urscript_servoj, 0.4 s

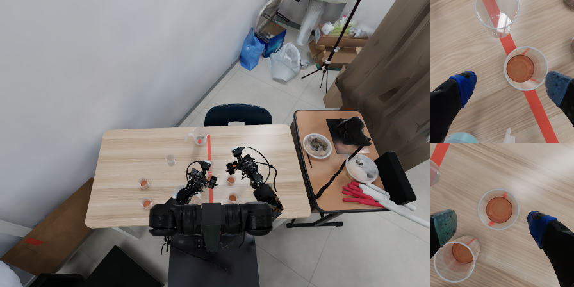R joints 24 27 -32 71 33 8 -45, 379 -140 100, 51 24 -82, 43 -90 0, 70. L joints -13 -15 43 86 -19 16 51, 309 20 91, 52 -23 -82, -41 -91 0, 70. Camera -171 5 1276, 50 -3 -87, -3 -100 2
servoj([0.4214, 0.4743, -0.5566, 1.2325, 0.5792, 0.1380, -0.7820]) # right
rq_move(64) # right
servoj([-0.2253, -0.2613, 0.7451, 1.5087, -0.3271, 0.2752, 0.8878]) # left
rq_move(64) # left

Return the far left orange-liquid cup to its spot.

servoj([0.4208, 0.4767, -0.5516, 1.2345, 0.5805, 0.1388, -0.7759]) # right
servoj([-0.2374, -0.2045, 0.7686, 1.4339, -0.3094, 0.2870, 0.8502]) # left
rq_move(63) # left
